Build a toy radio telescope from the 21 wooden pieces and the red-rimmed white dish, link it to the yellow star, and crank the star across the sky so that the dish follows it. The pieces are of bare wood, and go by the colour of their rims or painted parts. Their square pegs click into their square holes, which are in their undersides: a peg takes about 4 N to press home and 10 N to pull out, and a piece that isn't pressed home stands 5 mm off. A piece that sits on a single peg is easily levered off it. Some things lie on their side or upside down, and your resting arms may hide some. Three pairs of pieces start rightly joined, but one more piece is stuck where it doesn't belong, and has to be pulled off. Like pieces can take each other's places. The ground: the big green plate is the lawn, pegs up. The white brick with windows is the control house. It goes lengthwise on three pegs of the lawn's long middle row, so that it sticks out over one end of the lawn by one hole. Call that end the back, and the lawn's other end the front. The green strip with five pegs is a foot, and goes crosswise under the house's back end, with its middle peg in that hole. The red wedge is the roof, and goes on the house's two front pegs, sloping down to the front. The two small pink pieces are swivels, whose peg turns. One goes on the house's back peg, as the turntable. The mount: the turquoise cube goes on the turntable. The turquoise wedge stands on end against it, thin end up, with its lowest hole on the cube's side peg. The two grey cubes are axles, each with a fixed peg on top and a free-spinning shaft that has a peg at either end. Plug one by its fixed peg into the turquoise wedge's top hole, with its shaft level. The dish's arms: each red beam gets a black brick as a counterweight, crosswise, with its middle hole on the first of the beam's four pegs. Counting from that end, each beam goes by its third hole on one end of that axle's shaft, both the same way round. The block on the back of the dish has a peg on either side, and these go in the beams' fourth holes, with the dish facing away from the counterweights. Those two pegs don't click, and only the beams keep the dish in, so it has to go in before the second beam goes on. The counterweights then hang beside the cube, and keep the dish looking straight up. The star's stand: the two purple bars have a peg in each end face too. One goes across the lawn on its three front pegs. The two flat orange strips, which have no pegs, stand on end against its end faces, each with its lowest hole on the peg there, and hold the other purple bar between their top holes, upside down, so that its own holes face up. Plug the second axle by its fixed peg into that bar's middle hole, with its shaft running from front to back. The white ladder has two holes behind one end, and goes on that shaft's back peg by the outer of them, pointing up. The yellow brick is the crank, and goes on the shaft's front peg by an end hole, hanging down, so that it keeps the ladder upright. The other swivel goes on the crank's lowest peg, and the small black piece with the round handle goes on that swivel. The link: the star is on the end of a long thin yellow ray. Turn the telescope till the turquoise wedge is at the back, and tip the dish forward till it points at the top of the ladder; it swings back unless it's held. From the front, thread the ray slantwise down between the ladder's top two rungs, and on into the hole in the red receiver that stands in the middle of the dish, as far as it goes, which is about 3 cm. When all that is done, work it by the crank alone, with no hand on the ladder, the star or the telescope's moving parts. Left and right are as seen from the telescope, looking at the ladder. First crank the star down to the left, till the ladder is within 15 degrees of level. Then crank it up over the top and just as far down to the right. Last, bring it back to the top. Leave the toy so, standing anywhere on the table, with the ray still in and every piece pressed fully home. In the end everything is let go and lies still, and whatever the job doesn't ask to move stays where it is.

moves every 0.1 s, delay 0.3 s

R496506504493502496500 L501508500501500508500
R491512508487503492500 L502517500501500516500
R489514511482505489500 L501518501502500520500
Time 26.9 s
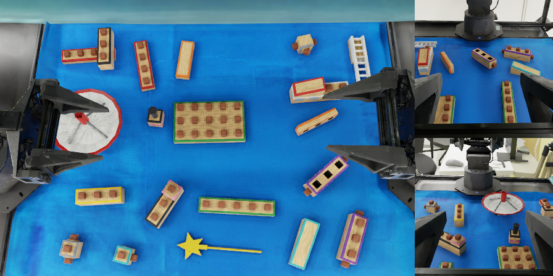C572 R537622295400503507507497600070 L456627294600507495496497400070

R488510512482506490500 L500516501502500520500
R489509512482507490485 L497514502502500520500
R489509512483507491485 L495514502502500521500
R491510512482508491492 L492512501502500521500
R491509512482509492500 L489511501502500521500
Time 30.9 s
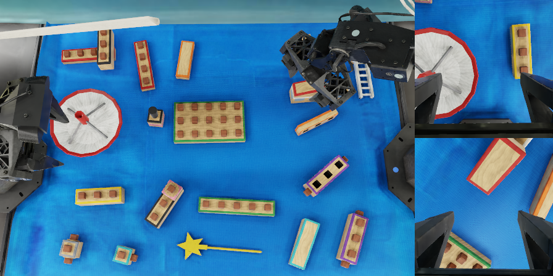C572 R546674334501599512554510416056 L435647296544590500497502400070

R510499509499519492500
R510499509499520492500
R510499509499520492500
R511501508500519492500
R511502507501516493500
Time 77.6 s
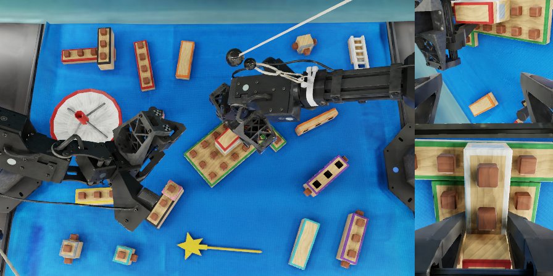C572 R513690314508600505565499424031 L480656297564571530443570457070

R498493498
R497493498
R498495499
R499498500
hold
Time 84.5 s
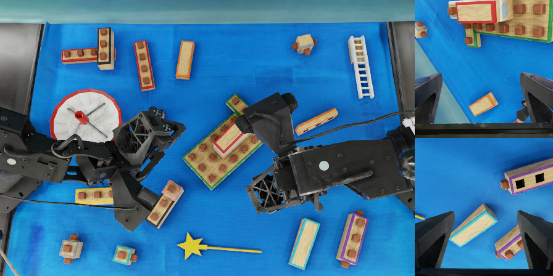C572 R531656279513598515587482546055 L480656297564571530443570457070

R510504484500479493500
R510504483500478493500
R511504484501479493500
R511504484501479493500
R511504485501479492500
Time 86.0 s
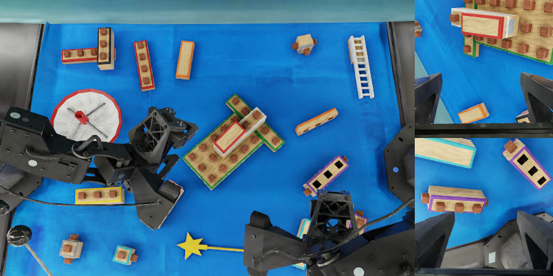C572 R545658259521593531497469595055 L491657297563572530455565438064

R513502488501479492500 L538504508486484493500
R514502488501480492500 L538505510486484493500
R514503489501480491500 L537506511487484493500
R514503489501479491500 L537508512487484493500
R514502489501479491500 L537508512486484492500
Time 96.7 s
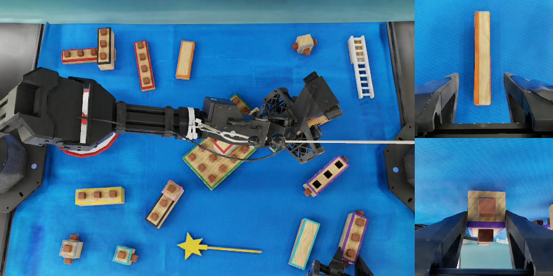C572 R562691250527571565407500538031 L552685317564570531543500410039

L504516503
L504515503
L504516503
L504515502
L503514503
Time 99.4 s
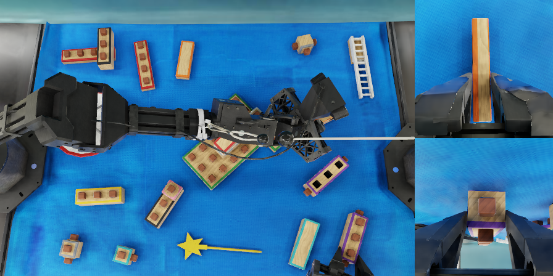C572 R563691250527570566407501538031 L555688318565570530542500409015

R488465492492490496490 L496477499
R484468490489487495490 L489466494494497503490
R482473490488486495490 L482458488489495505490
R486481492492491498490 L487461490491496503490
R486481492492490498490 L483469483489497504490
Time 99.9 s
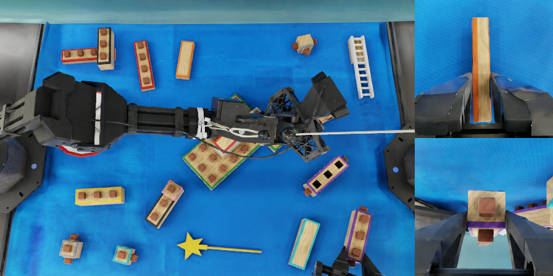C572 R561680249526573564404512525031 L552686318559575529544499410015

R484479491490487496490 L476478476485497506490
R487482492492491498490 L482480480488498504490
R487481493492490498490 L481484477488498505490
R485479492491487497490 L476486473486498506490
R482476491489484496490 L474488469485499507490
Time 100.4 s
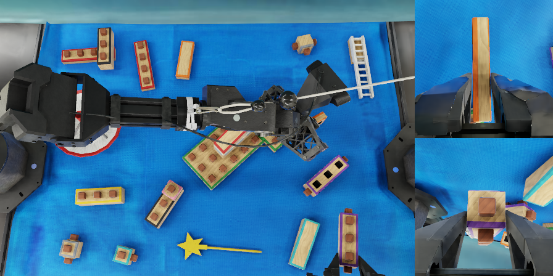C572 R556675248523577559403522509031 L545679312551584519550489414015

R482476492489483496490 L475487469486499506490
R482477493489483497490 L474489466485500507490
R482478493490483497490 L472489464484500507490
R482482493491483498490 L470488462483500508490
R483484493491484498490 L469489461482500508490
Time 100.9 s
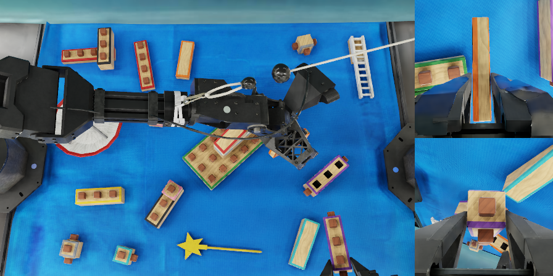C572 R551669246518582554407532482031 L535678303540592502556477420015

R487487494492488500490 L476489468487500506490
R487488493493488500490 L476489468487500506490
R485489493493486500490 L473489465485501507490
R487489494493488500490 L476489469486501506490
R486490494493488501490 L476489468486501505490
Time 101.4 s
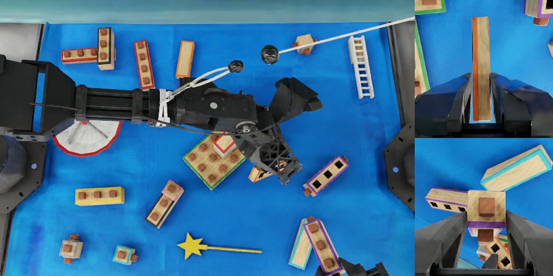C572 R545666245512587549418536455031 L523676289528594479561466429015

R485490494493486501490 L473489465484501506490
R486490494494488501490 L477490468486502505490
R485490494494488501490 L476490467485502506490
R485490493494486501490 L475491465484502506490
R486490494494488501490 L478492469486501505490
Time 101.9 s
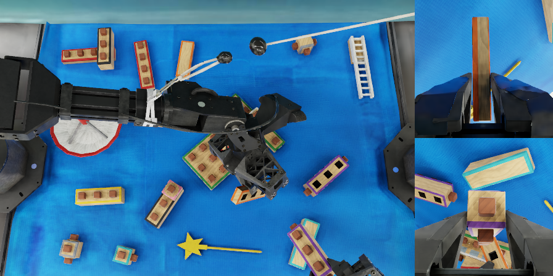C572 R541666244507589544431536437031 L514674277519590460565458437015

R487489494495488501490 L482494471488501504490
R487489494495489502490 L486495473489501503490
R487489494495490502490 L488496475490501503490
R489489495495492502490 L490497478491501502490
R491489496496495503490 L492497484494501501490
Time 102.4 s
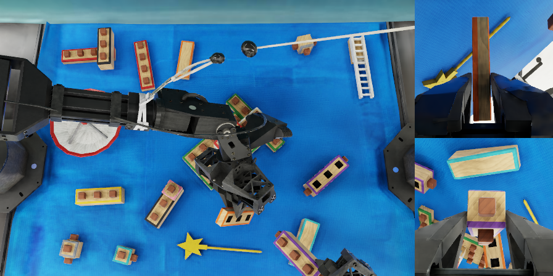C572 R537666243502591541444535425031 L508674268514583445568452445015

R492489495497495503490 L496496488497501501490
R492489495497495503490 L499494489
R491489495497494502490 L501494489
R491489495497494502490 L503492488
R490489496497494503490 L504494488
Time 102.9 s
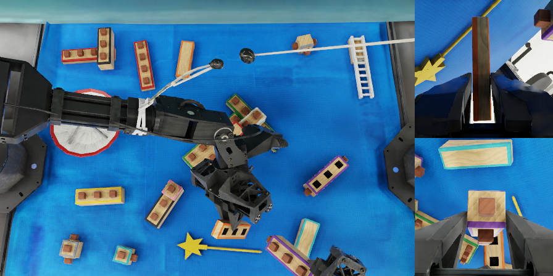C572 R535665243499592538453533418031 L507673263512579440569450448015

R491490496497495503490 L504496489
R493490496497497503490 L501500491
R494490496497499503490 L500501493
R495490496498500503490 L499502495
R495490496498500503490 L498502495
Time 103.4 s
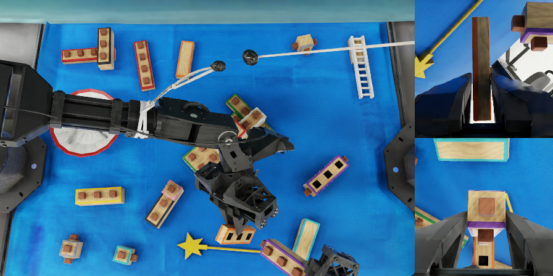C572 R533665243497593537460533415031 L509670261513579440568449448015

R496490496498500503490 L498502494
R497492497 L498502494
R498494498 L499502495
R499497499 L499500496
hold
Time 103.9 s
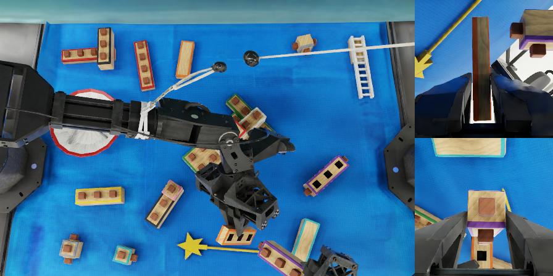C572 R532663242496593535459531414031 L508670261512579440568449447015

hold
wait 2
L504499501499501499490
L507498501498502498490
L509497501498502497490
L508496502498502497490
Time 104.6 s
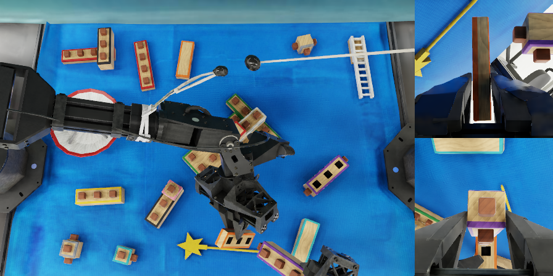C572 R532663242495594535459530414031 L508670259511578439568449448015

L506496501
L506497500
L505497500
L503498500
L502498500
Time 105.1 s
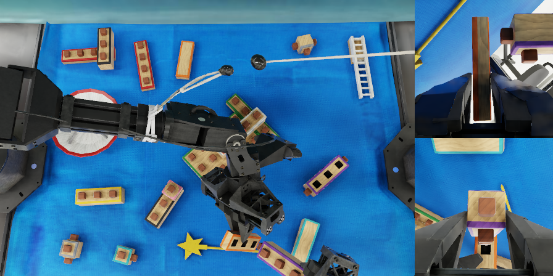C572 R532663242495594535459530414031 L511669258512576437566446447015

hold
hold
hold
hold
hold
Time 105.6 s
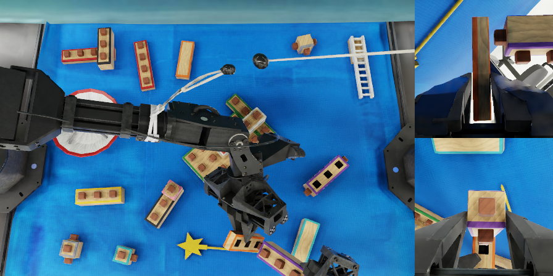C572 R532663242495594535459530414031 L512668258512576437566446447015

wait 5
L501499499
L501499499
hold
L501500499
hold
L501500499
L501500499
L501500499
L501499499
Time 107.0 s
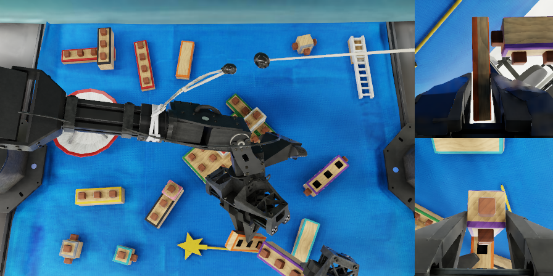C572 R532663242495594535459530414031 L513668258512576437566446448015

L501499498
hold
hold
hold
hold
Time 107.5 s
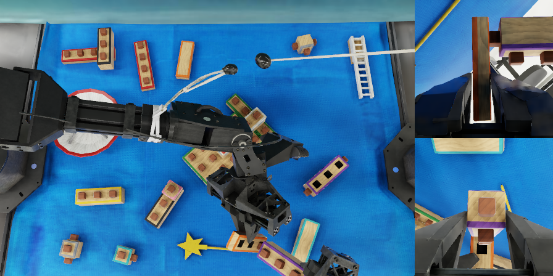C572 R532663242495594535459530414031 L513668258512576437566446447015

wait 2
L502499498
L503498497
R498500502 L503496494498501499490
R496499504501500501490 L503494494
R496500506502500501490 L502495494498500499490
R494499507 L503494492497500499490
R493499508502500502490 L503494491496500499490
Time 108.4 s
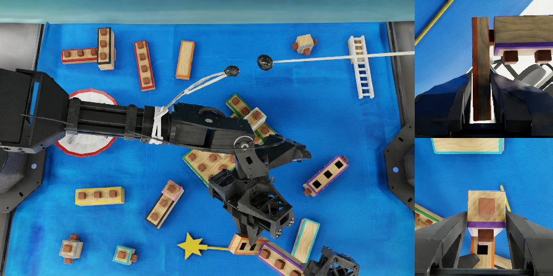C572 R532663241495594535459530414031 L514667257512576436565445448015

R491499510503501503490 L503491489496500498490
R490499513503501503490 L504489488496500497490
R488499515504502503490 L504488486495500497490
R488500517504502502490 L505487484495500497490
R487500518504502502490 L505486484495500497490
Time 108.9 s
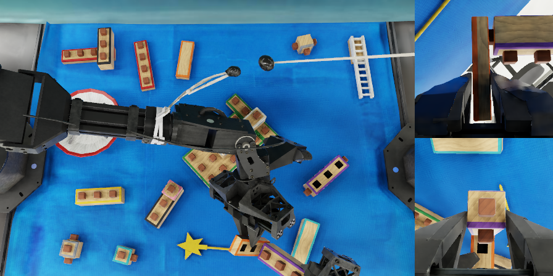C572 R532662241494593535459530414031 L514667256512575435566445449015

R485500520504502503490 L506484483494500496490
R484500521505502503490 L505482481494500496490
R500500500500500500490 L500500500500500500490
R500500500 L500500500
L500499498
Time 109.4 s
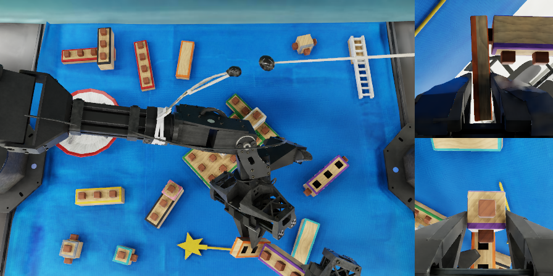C572 R532662241492593535460530413031 L515667255512574434566444450015

hold
L501499498499502497490
R500501501 L501499498498504495490
L501499499498504495490
L501499499498502497490
R498500503 L501498497497501498490
R497500505501500501490 L501495495496500498490
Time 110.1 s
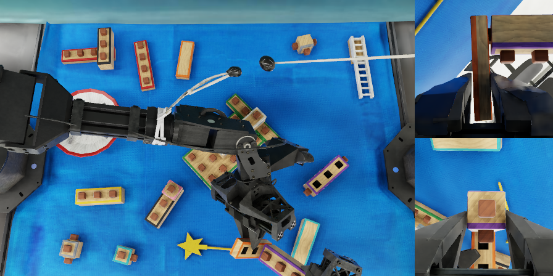C572 R532662241492593535460529413031 L515666255512573433562442448015

R495500507 L501493493496500498490
R493501510503501501490 L501492491495500498490
R492501511503501501490 L501491490495500498490
R491501512504501502490 L501490488495500498490
R489501514504501502490 L501489485494500498490
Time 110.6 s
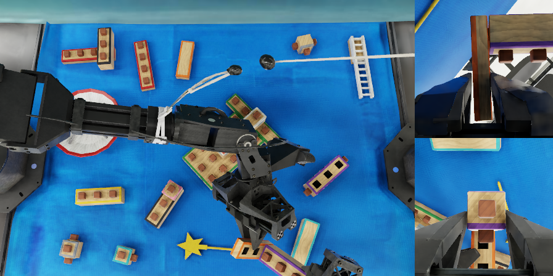C572 R532661241492593535460529413031 L515666255513572431562440449015

R487501516504501503490 L502487483494500497490
R485501518504502503490 L502485482493500497490
R484502520505502503490 L502484481493500497490
R500500500500500500490 L500500500500500500490
L500500500
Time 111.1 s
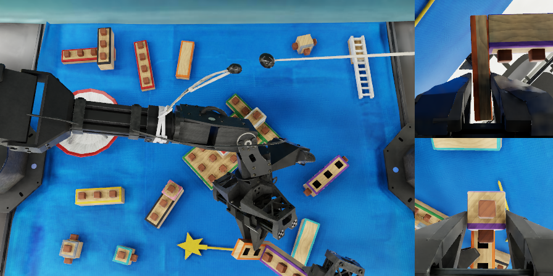C572 R532661240491593535460529413031 L516665254513570430562439451015

R499500502 L500499499
R498500502 L500498498
R498500502 L500498498
R498500502 L500498498
R498500502 L500498498499500499514
R498500502 L500498498499500500513
R499500502 L500498499499500500510
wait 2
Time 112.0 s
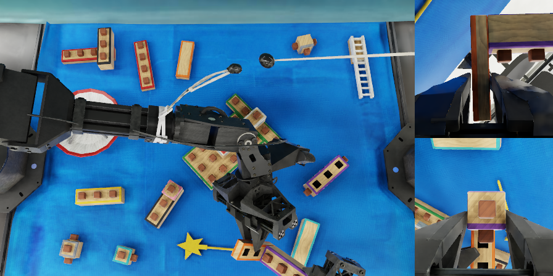C572 R532661241491593535460529413031 L516665254514570430562439452026

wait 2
L500498502
L500496504
L499493507
L499491510
R501500498 L499486515
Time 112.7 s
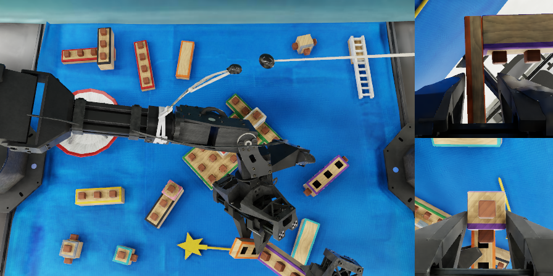C572 R532661241491593535460529413031 L515665254513569429562439452027

R501500498 L500482521
R501500498 L500477525501498498500
L499475527502498498500
L499480521
L500487513
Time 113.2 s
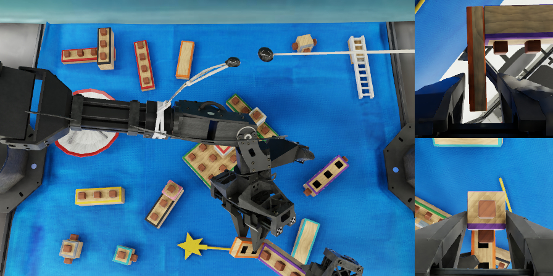C572 R532661241491593536459529413031 L514662257511569428563439451027

L501493508
L501495507
L501494506
L501494506
L501495506
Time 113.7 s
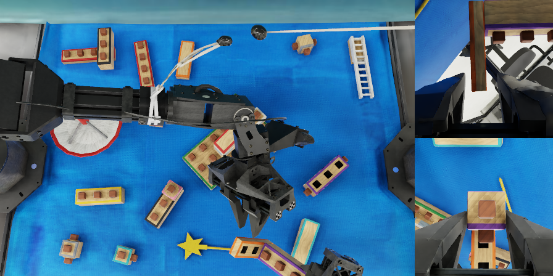C572 R532661241491593536459529413031 L513658260512570429562439451027

L501497505
L501499503
hold
hold
hold
hold
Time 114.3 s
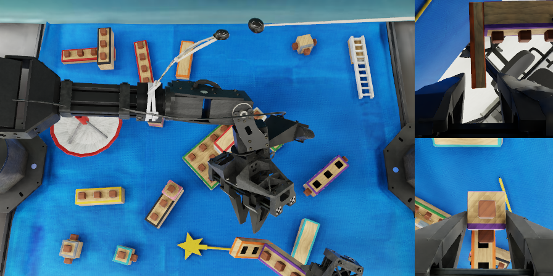C572 R532660241491593535460529413031 L514657262513570430562439451027

L489490502502501499500
L478480503504501498500
L480484503503501499500
L476488503503501500500
L470490505505501500500
L468488505505501499500
L466488506506501499500
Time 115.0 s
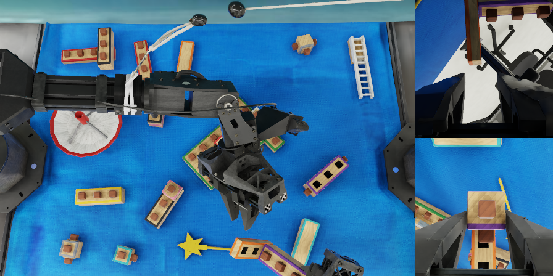C572 R532660241491593535460529413031 L508649263515572432559439448027

L463491506506501500500
L463491506506501499500
R500490501 L462494506506501500500
R500480501 L460497506506501500500
R500473501 L461500506506501500500
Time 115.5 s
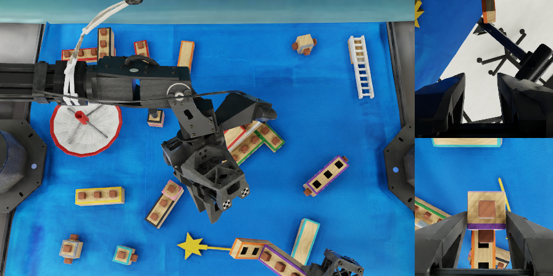C572 R532660241491593535460529413031 L494639266519577439556440442027

R496468506497505501490 L461503507506501500500
R492464510495509501490 L459505508506501500500
R489464515494512500490 L460507507506501501500
R487468519493514500490 L461510508507501501500
R487472521492515501490 L460513508507501501500
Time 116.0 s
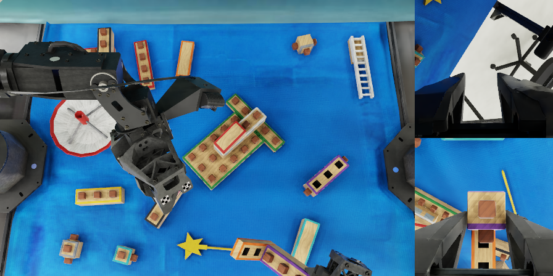C572 R531651240493594534457528414031 L477633269522581445552443437027

R487475520492515501490 L461515508506500501500
R486478523491516501490 L462518508506500501500
R486479525490518502490 L462520509507501502500
R489485521492514502490 L472519507505501503500
R489488522492515502490 L478520505504501503500
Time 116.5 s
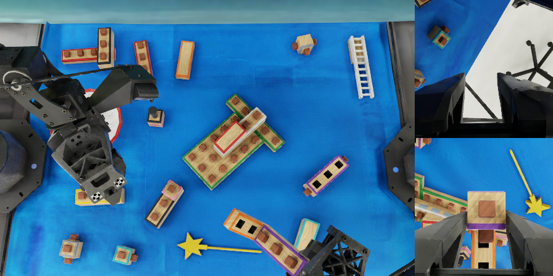C572 R525639249500597524438518423031 L457631273528584454549446431027

R487490524491518502490 L481521505504501504500
R484492529490521503490 L488519504503500504500
R483495533489523504490 L495517502501501505500
R484498532489522504490 L500517501501501506500
R486501531490522504490 L501517501501501506500
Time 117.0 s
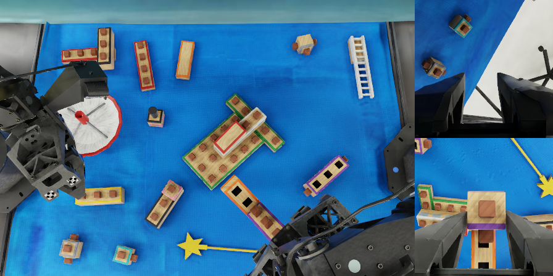C572 R520637258502599513422510438031 L448632275531585458547448429027

R488504531490522503490 L501517501501500506500
R489504531490522503490 L501517500500500506500
R489504532490522503490 L502513500500500504500
R490504532490522503490 L501508500
R491502532491522503490 L500505500
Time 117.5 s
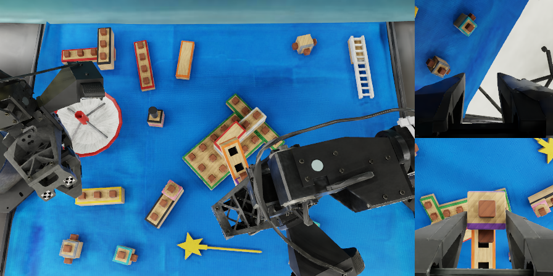C572 R513637272497600497405496468031 L448635276528587459549450428027

R492501532491523503490 L500502500
R493501532490523504490
R493501533490523504490
R494501534490523504490
R495500534491522504490
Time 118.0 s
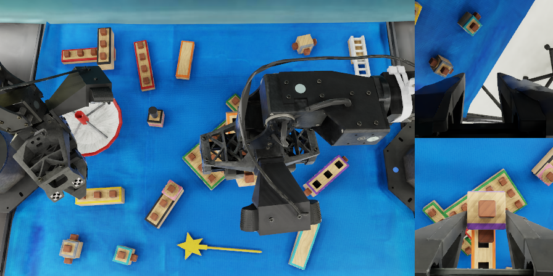C572 R509639286489598486401490501031 L448637276527587459549451428027

R496499534491522504490
R496499534490523504490
R497499535490523504490
R498498536491523505490
R500498536491523505490
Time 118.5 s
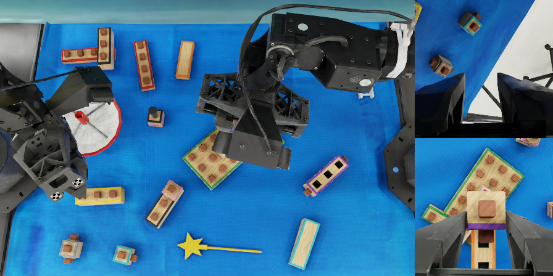C572 R506639299479596479406486530031 L448637276527587459549451428027

R500498536491523505490
R501499537491523505490
R501500537490523506490
R502503538490523506490
R503505539490523506490
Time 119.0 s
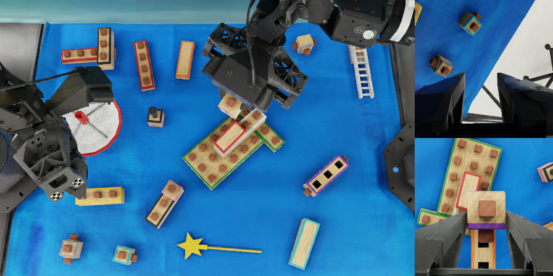C572 R505639314466591477422486560031 L448637276527587459549451428027

R504510540491523506490
R505514539491522506490
R504511527493516505490
R505514526494515505490
R506519528494517504490
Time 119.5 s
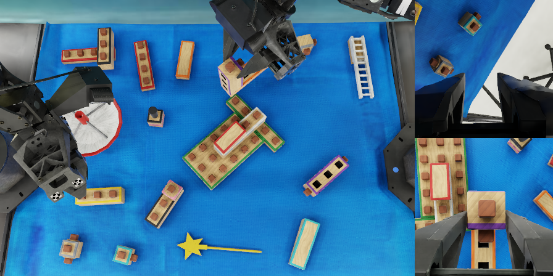C572 R506643331451585479445489583031 L448637276527587459549451428027

R507519527494515504490
R509523529494516503490
R511527530494517503490
R511528528495516503490
R511528524496514502490
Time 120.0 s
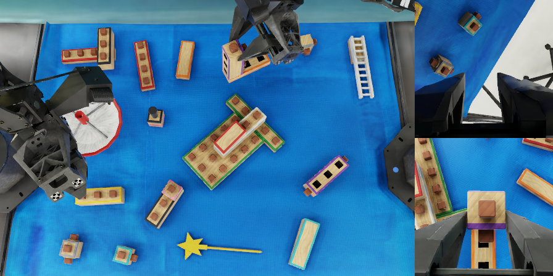C572 R509649341442580485464492593031 L448637276526587459549451428027

R509526518496511501490
R507523514496509501490
R507520511497508500490
R507516509497506500490
R505515506498504500490
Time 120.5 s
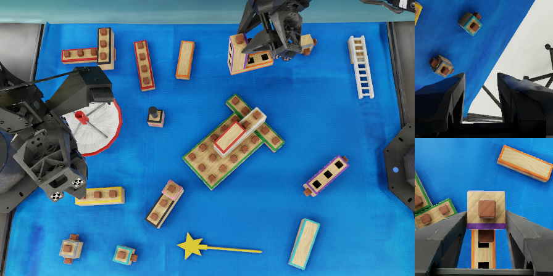C572 R512658350438578491480494598031 L448637276526587459549451428027

R504514505498503500490
R504514504498503500490
R504514503498503500490
R504514503498503499490
R504513503498503499490
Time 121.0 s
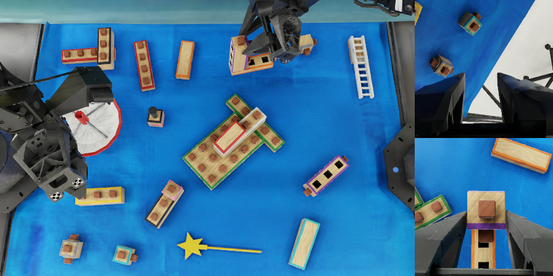C572 R513663351437577493482495598031 L448637276527587459549451428027

R504510503498503500490
R504508503498503500490
R504506503498503500490
R504506503498503499490
R504505503498502499490
